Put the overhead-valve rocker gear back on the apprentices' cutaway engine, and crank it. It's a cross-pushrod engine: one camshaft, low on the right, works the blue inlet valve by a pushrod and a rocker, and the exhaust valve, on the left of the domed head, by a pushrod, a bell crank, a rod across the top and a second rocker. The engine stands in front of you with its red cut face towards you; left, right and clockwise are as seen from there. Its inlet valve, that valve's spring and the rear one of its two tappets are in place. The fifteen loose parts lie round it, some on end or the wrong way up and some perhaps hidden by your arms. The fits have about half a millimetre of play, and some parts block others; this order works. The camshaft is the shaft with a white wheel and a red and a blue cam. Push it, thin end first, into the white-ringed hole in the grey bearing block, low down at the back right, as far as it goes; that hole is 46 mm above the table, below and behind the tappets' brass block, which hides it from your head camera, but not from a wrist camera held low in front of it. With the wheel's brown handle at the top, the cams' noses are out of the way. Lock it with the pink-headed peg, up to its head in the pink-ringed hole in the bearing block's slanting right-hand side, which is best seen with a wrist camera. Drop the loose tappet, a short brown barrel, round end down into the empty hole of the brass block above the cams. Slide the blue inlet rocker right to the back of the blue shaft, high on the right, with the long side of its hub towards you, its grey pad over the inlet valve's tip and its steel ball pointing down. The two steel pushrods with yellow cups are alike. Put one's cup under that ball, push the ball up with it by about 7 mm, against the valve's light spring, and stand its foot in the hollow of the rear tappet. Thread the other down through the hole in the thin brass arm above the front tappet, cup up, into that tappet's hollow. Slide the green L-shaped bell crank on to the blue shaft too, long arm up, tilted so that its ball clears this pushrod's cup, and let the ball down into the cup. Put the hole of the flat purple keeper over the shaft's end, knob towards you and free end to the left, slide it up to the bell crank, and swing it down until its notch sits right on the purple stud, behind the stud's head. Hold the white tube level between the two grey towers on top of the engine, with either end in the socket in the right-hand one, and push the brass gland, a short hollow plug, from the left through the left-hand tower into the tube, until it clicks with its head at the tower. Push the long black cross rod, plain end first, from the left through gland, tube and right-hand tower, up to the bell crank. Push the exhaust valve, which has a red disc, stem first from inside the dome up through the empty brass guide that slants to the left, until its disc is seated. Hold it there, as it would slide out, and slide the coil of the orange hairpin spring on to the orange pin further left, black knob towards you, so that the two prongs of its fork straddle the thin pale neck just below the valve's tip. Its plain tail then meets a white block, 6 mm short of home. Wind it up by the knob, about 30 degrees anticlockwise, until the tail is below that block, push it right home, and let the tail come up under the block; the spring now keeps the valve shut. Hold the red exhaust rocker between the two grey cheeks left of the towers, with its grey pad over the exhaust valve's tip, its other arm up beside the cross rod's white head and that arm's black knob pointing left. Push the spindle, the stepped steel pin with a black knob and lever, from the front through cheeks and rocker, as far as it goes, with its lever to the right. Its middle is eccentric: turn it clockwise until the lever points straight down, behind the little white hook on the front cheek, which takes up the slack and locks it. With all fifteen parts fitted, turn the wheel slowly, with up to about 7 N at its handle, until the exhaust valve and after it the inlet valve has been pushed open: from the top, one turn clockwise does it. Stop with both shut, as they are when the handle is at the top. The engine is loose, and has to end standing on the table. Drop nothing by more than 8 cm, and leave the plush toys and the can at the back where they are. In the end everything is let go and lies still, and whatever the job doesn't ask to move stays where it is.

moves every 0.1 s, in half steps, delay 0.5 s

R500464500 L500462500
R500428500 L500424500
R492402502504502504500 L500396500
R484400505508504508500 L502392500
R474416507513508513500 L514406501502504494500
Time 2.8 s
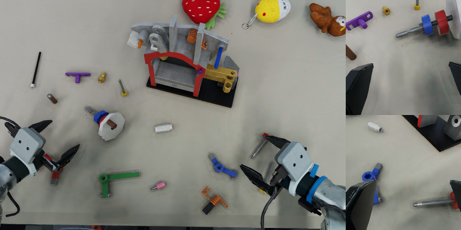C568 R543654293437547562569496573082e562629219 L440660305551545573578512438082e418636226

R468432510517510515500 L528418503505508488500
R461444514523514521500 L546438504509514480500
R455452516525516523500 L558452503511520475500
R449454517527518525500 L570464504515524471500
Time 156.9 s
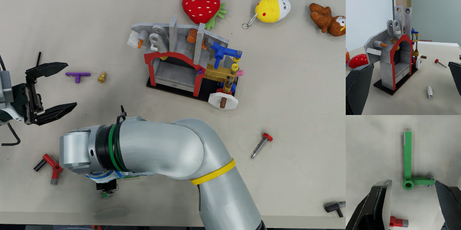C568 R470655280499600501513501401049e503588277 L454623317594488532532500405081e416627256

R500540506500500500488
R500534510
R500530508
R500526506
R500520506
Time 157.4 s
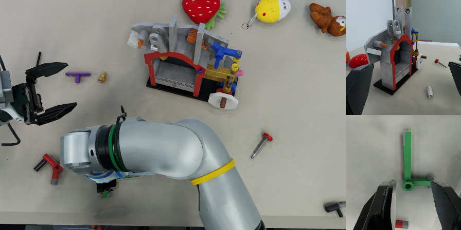C568 R470658279500600499513499401028e503590278 L454623317594488532532500405081e416627256

R500518504
R500518504
R500520504
R500520504
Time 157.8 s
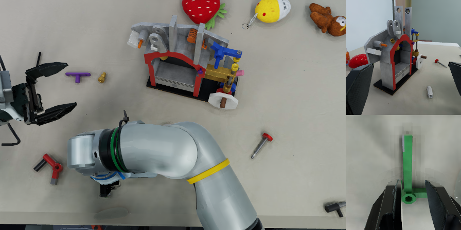C568 R470663280500600499512499401028e502593278 L454623317594488532532500405081e416627256

R500514502
R500506502502500500472
R502506502502500500472
R504506506504500500486
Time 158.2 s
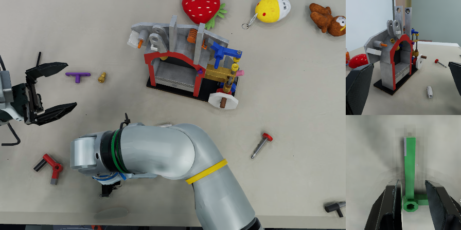C568 R470667281500600500512500401028e502596278 L454623317594488532532500405081e416627256

R504506506504500500491
R504506506504500500491
R504508506504500500491
R504506506
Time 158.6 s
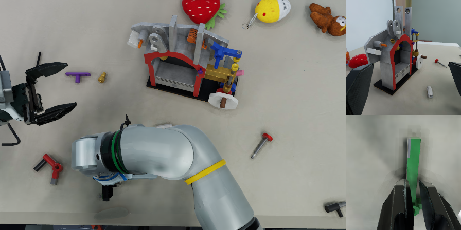C568 R469668280500600498512498401012e502597278 L454623317594488532532500405081e416627256

R504506506
R504508506
R504506506
R504506506
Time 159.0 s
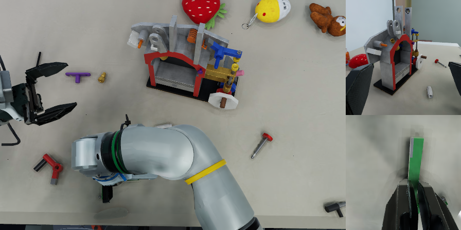C568 R469668280499600499512499401009e502597278 L454623317594488532532500405081e416627256

R504508506
R504506506
R504506506
R504506506
R504506506
R504506506
R504508506
R504506506
R502490506
R502472504
R500456498498500500491
R498450490
R500468490
R502486492
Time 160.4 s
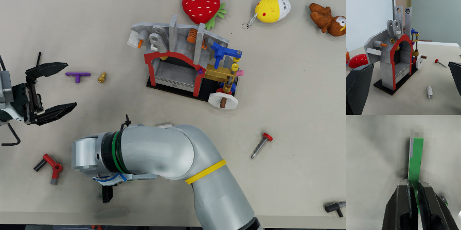C568 R469667280499600499512499401009e502596278 L454623317594488532532500405081e416627256

R502498494
hold
R508502500502498496491e498498498
R526508505513488483491e492494494
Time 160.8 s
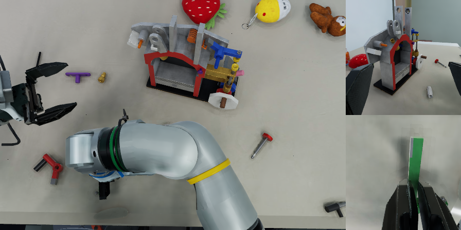C568 R469660281499600501512501401009e502592278 L454623317594488532532500405081e416627256

R557514519528474467491e483488487
R588514534544458450491e475484479
R613502556557446437491e471480473
R630480580566436425491e466480468
